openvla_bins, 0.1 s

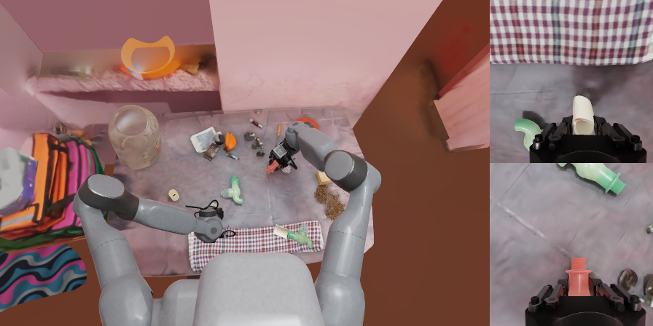R 126 18 1407, -22 40 89, -65 -74 18, 32. L -130 195 1322, -1 -3 100, -100 3 -1, 31. Camera 1355, 1 -36 -93

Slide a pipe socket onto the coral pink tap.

124 136 121 129 132 138 0 130 129 125 120 131 119 0
